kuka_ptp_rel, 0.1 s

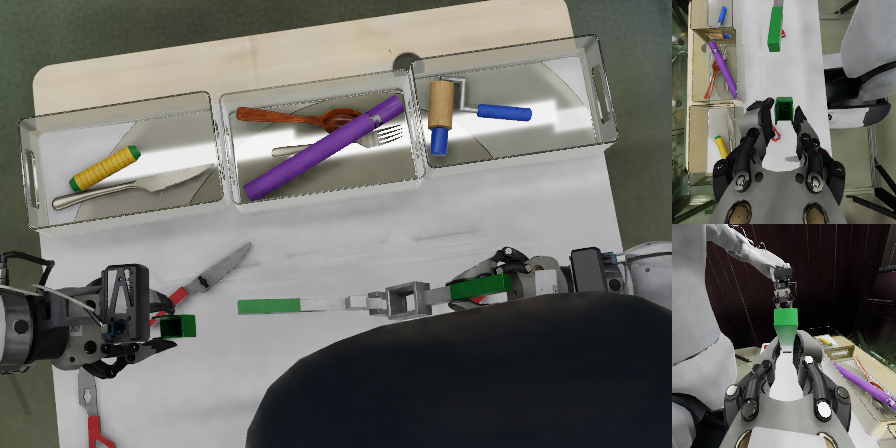R joints -44 -25 -10 -97 -62 -24 -66, 227 -97 288, 12 95 27, 99 -9 -11, 17. L joints -5 -5 32 -117 59 -47 9, 241 209 266, -7 -74 -67, -100 8 2, 25. Camera 187 34 1117, 16 -2 -99, -15 -99 0

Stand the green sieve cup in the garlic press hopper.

R: PTP_REL {A1 -0.04, A2 -0.63, A3 0.11, A4 0.08, A5 -0.08, A6 0.47, A7 0.32}
R: GRIP(0.0)
L: PTP_REL {A1 -0.23, A2 0.39, A3 -0.32, A4 -0.34, A5 -0.40, A6 -0.20, A7 0.31}
L: GRIP(0.1)
